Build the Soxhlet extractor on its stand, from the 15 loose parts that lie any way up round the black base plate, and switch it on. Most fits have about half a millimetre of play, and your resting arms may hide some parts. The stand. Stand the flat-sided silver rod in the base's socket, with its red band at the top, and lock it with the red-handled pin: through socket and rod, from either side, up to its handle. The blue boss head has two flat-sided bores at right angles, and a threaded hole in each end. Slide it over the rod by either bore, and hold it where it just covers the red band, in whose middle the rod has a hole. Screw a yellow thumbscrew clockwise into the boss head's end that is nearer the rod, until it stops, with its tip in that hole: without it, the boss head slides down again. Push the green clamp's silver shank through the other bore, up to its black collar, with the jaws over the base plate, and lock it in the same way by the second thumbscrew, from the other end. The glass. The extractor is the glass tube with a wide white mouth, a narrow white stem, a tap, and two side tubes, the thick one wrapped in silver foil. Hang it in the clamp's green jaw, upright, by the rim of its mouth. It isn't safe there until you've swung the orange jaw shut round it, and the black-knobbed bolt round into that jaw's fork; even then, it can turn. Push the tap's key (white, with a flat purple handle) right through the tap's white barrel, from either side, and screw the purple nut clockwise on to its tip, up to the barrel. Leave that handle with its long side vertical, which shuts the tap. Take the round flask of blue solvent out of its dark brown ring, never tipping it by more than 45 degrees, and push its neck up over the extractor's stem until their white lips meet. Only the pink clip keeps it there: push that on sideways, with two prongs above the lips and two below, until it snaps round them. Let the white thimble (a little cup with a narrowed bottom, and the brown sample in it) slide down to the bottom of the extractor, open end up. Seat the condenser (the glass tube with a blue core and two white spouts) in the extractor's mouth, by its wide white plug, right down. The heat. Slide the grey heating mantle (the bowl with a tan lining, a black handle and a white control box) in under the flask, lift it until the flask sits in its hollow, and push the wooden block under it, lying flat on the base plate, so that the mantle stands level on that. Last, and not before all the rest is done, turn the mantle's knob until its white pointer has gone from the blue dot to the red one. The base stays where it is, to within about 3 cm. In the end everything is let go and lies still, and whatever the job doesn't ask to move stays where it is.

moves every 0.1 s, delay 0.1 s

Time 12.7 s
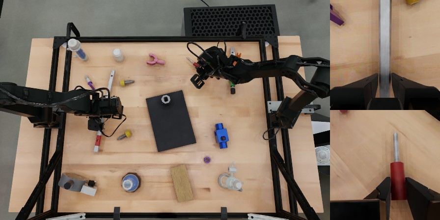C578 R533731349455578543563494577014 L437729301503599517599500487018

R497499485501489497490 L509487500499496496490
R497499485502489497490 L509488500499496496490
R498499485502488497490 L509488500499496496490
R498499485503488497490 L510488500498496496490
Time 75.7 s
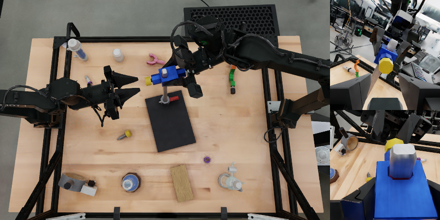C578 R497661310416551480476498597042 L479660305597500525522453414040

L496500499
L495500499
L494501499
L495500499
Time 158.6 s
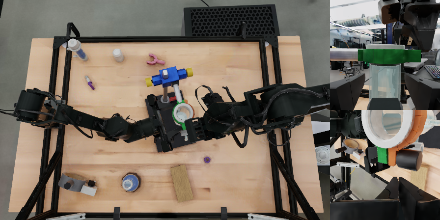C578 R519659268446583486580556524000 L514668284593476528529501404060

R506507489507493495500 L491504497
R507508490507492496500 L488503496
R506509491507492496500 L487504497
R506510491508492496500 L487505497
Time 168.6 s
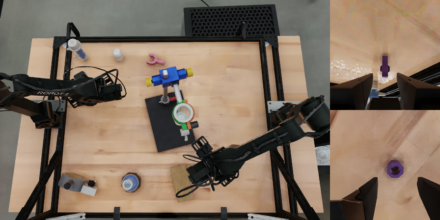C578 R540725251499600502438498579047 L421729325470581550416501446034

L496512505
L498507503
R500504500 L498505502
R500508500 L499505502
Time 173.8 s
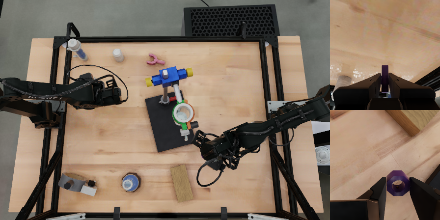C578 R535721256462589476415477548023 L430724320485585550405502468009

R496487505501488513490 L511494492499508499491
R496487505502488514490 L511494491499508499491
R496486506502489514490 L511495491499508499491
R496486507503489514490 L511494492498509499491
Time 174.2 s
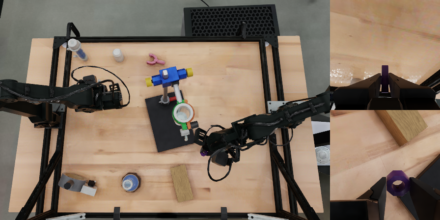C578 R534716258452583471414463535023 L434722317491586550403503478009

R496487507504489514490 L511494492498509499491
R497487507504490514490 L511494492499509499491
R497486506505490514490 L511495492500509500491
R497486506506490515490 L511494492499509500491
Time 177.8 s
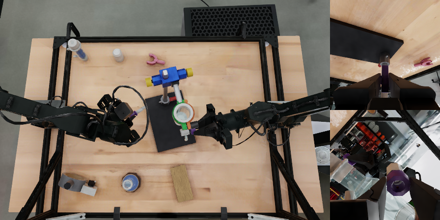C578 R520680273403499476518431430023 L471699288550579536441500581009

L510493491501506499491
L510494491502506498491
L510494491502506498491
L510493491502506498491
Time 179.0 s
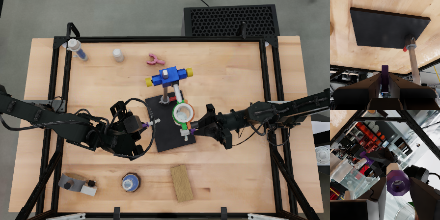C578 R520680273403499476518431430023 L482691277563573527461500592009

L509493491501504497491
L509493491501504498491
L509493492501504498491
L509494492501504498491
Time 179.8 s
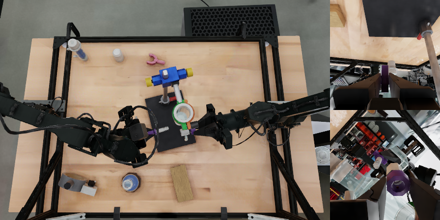C578 R520680273403499476518431430023 L489686271570568521471500596009

L506496496500502499491
L505497496500502499491
L505497497
L504498497500501499491
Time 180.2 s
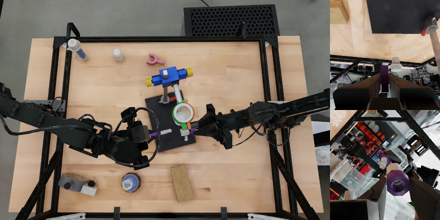C578 R520680273403499476518431430023 L491684270571567520473500596009

L503498498
L503498498500501499491
L504498499
L505498498500501499491
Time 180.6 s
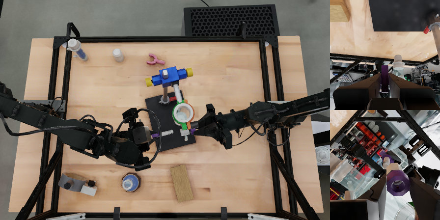C578 R520680273403499476518431430023 L492684269572567519474501597009

L505498498
L505498498500501499491
L505498498
L505499499501501499491
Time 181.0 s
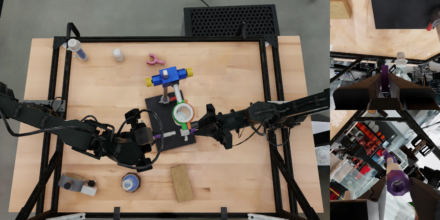C578 R520680273403499476518431430023 L494683268573566518475501597009

L505498499
L504499499
hold
hold
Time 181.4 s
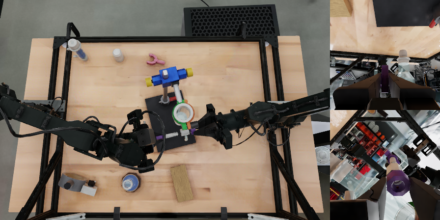C578 R520680273403499476518431430023 L496682267574565518476500597009

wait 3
R498500500 L502499501
R497499500 L504500502
R496499501 L505501501
R496499499 L504501501500501499491
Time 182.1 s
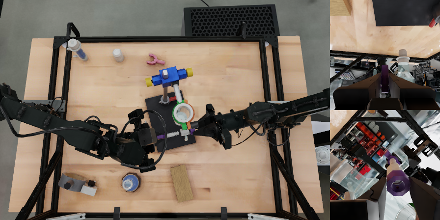C578 R520680273403499476518431430023 L497682268574565518476500597009

R497500500 L503500500
hold
hold
hold
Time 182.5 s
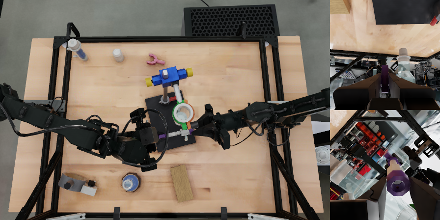C578 R519680273403499476518431430023 L498682268575564518477500597009

hold
hold
hold
L500501499500499500491
L501501499500498500491
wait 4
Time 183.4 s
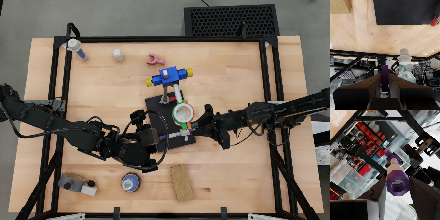C578 R519680273403499476518431430023 L498683268574564519475500597009

L502500501
L504500501
L505499501
L505499501
L503499500
L503499500
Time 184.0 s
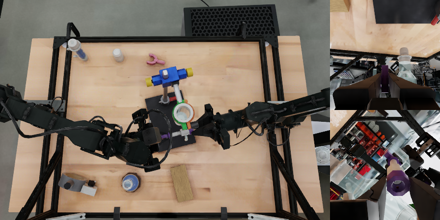C578 R519680273403499476518431430023 L500683268574564519475501597009

L504499501
L503499501
hold
hold
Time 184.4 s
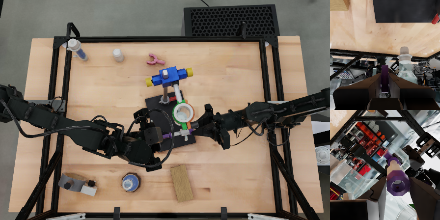C578 R519680273403499476518431430023 L501683269574564519475501597009

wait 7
L502500500
R500500500500499499490 L504500500
L505500501
R500499500500498500490 L505499501
L504500501
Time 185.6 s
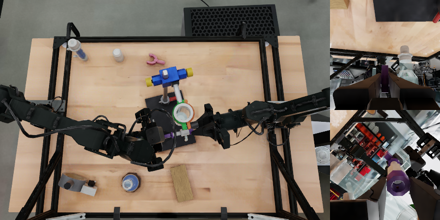C578 R519679273403499475519430431023 L502682269574564519475501597009

L503500501499500501491
L504500500
L503500501
hold
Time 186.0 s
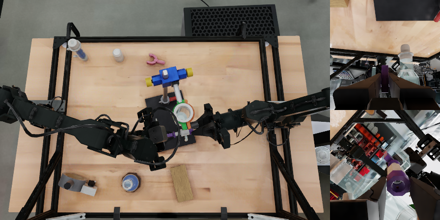C578 R519680273403499474519430431023 L504682269574565518475501597009

hold
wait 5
R500500500477499494490 L501501500
R500500500454498488490 L503500501
R500500500442498485490 L504499501
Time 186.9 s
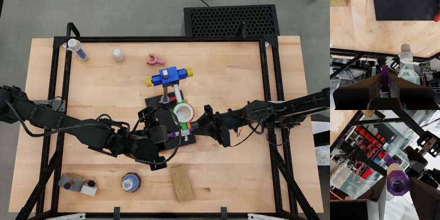C578 R519680273403499474515418445023 L504682269574565518475501597009

R500500500443498485490 L504500500
R500500501443498485490 L504501501
R500499500443498486490 L504500501
R500499500443498486490 L504500501
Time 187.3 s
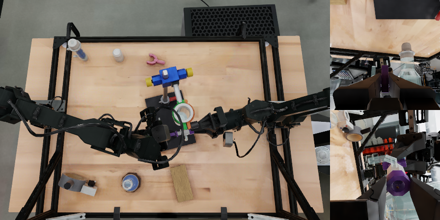C578 R519679274403499475492406532023 L506683270574565518475501597009

R500500500443498485490 L504500500
R500500500443498485490 L502500500
R500499500443498486490
R500500500442498486490
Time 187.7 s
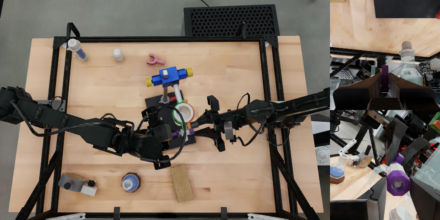C578 R519679274403500476479451585023 L507682270574565518475501597009

R500501500442498485490
R500500500443498485490
R500500500443498485490
R500500500443498485490
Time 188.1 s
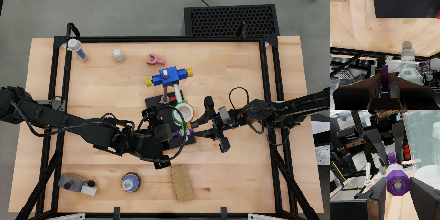C578 R518680274403501476479542588023 L507682270574565518475502597009

R500500500443498485490
R500500500442498486490
R500500500442498486490
R500500500442498485490
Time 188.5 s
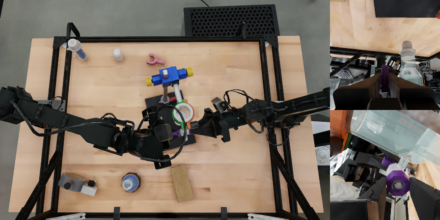C578 R518680274403501475494595530023 L507682270574565518475502597009

R500501500443498485490
R500501500443498485490
R501502500443498485490
R501501500443498486490
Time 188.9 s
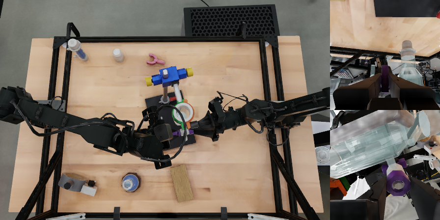C578 R518680274403502474514587453023 L507682270574565518474502597009

R501501500442498485490
R501502500442498485490
R500501500443498485490
R500502500466498491490
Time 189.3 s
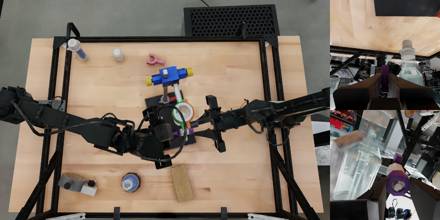C578 R518680273403500474525522406023 L508682270574564518474502597009

R501502500489499497490
R501502500
hold
hold
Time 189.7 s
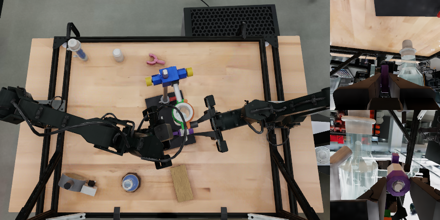C578 R518680273404500474526512404023 L508682270574564518474502597009

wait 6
R501502501
R501502500
R501502501
R501502500
R501502500500500499516
R501502500500500499516
R501501500500500500514
hold
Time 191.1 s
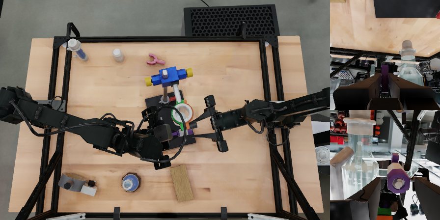C578 R519680273404501474526512404038 L507682270574565518475501597009

hold
hold
hold
R499500500521501505500
R499500500543502511500
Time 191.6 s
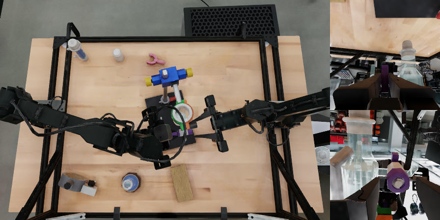C578 R519680273404500474526518405038 L507682270574565518475501597009

R500500500555502514500
R500500500555502514500
R500500500554502514500
R500499500555502514500
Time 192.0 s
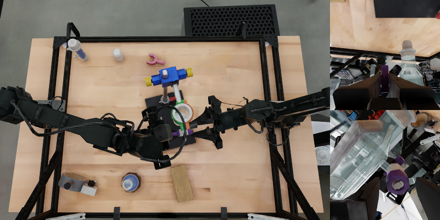C578 R518681274403502474515584448038 L507682270574565518475501597009

R500500499555502514500
R499499499554502514500
R499500500554502514500
R500499500554502514500
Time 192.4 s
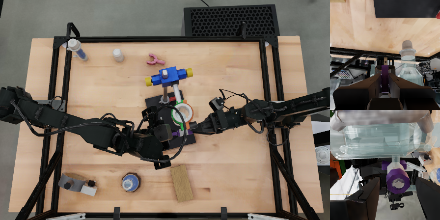C578 R518680274403502475496598521038 L507682270574565518475501597009

R500500500554502513500
R500499500554502514500
R499500500533501509500
R500500500511501503500
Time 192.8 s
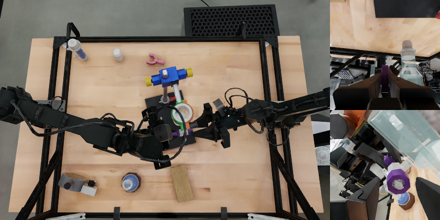C578 R518680274403501476482565574038 L507682270574565518475501597009

hold
hold
hold
hold
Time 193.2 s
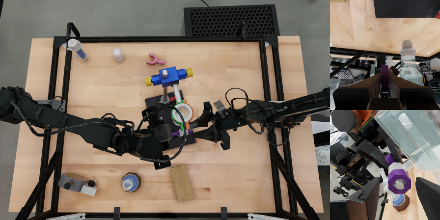C578 R518680274403501476482562576038 L507682270574565518475501597009

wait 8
R500500501500500500462
R500499501500500500462
R500500500500500500475
R500499499500500500478
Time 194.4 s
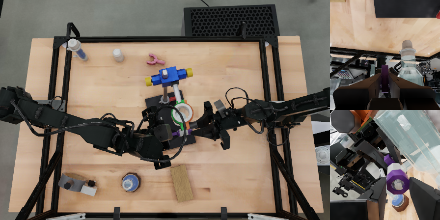C578 R518680274403501476482562576023 L507682270574565518475501597009

R499500500500500500478
R500500500500499500478
hold
hold
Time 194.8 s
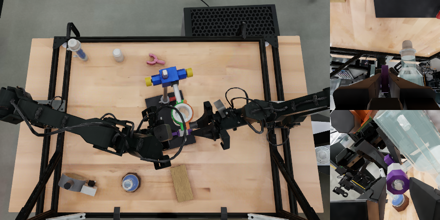C578 R518680274403502476482562576023 L507682270574565518475501597009

R500500500479500495490
R500500500459499490490
R500500500448498487490
R500500500448498487490
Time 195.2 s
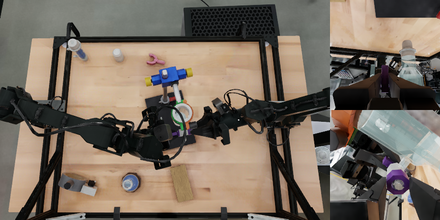C578 R518680274403502476489586549023 L507682270574565518475502597009

R500500499448497487490 L501500501
R500501500448498487490
R500501501448498486490
R500501500448498486476
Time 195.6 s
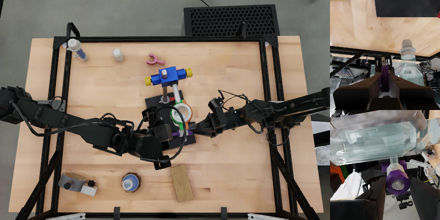C578 R518680273403502475509596472025 L507682270574565518475502597009

R500500500449498487476
R501500500449498487477
R500500500469498492490
R500500500489499498490
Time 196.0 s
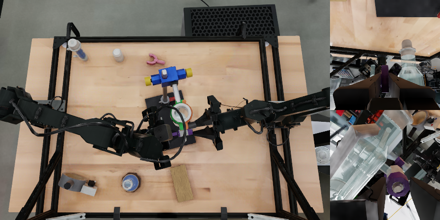C578 R518680273403502474522556420025 L507682270574565518475502597009

hold
hold
hold
hold
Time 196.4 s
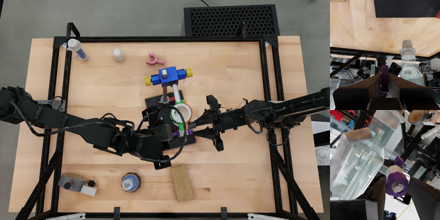C578 R518681273403502474522557421024 L507682270574565518475501597009

R500499500500500500514 L501500500500500499520
R500499500500500500514 L501500500500500499520
R500499500500500500512 L500500500500500500516
hold
hold
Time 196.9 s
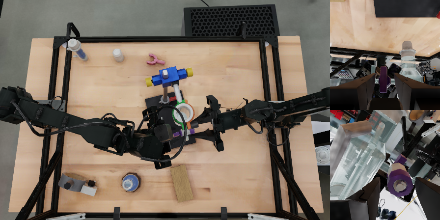C578 R518680273403501474522558421037 L507683270574565518475501597028

hold
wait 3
R506501502 L495495499
R512501503 L491493498
R514502504 L490491498
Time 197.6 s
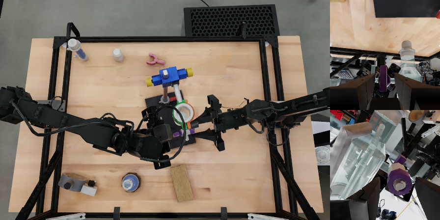C578 R520680274403501474522557421037 L506681270574565518475501597028

R514502504 L490492498
R514501504 L489491497
R513500504 L489491498
R508504507503502499500 L488496495499501502500
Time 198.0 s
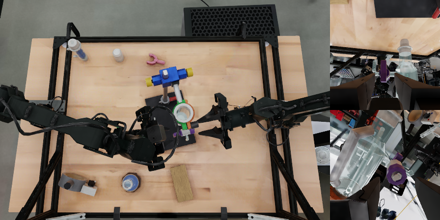C578 R526680275403501474522557421037 L502677269574565518475501597028

R503507511505503498500 L488501494499503503500
R501507511506504497500 L489502493499504502500
R499507512506504497500 L491505493499505502500
R497507512507504498500 L491508493499505502500
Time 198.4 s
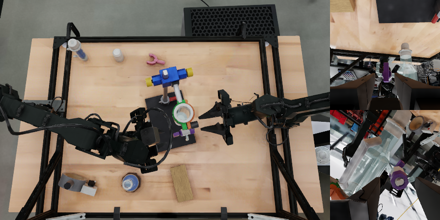C578 R527683279403506478521561424037 L498678267573567515479502598028

R496506512508503498500 L492510492499505502500
R495507511508503498500 L492509492498506502500
R494508512509503498500 L493509492498507502500
R495507512509503498500 L493509492498507502500
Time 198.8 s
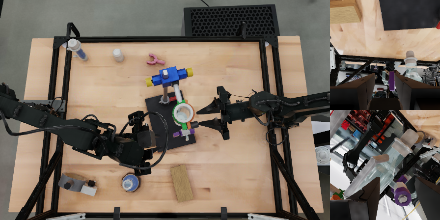C578 R525686285402511484519570431037 L494682263571570506488504599028

R495506512509503497500 L493510493498507502500
R495507513510503497500 L493511493498507501500
R494507513510503497500 L493511492498507501500
R495507512511502497500 L493510492498508500500
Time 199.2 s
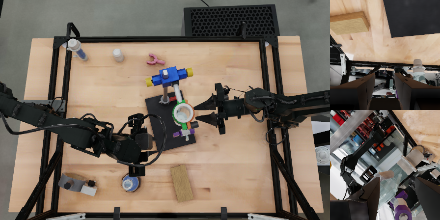C578 R523689290402517490519578440037 L491686260570571498497506600028

R495507512511502497500 L493510493498508500500
R495507512511501497500 L493510492497509500500
R495506512512501498500 L493510492497510499500
R495507513513501497500 L493510492497511497500
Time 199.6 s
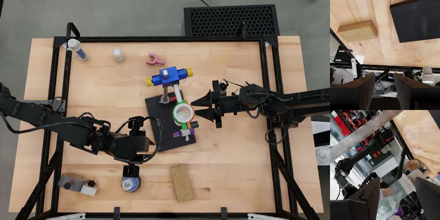C578 R521692295403522494522585452037 L488690257569571486509510599028

R495507512513501497500 L493510492496512497500
R495506512513500497500 L493509492496513495500
R495507512513500497500 L492508492496515493500
R495507513514500497500 L491508492496516491500
